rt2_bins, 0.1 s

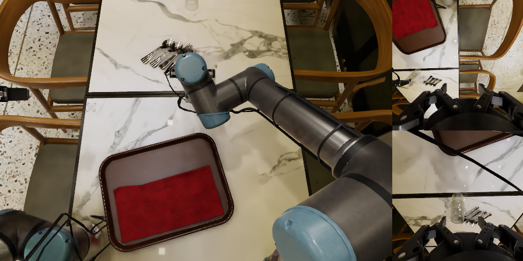R 553 -1 178, 47 -1 -88, 2 100 0, 88. L 369 445 407, 45 1 -89, 2 100 2, 88. Camera 74 -1 974, 32 -1 -95, -2 -100 1

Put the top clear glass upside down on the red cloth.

0 131 125 126 128 128 128 0 128 128 128 128 128 128 0
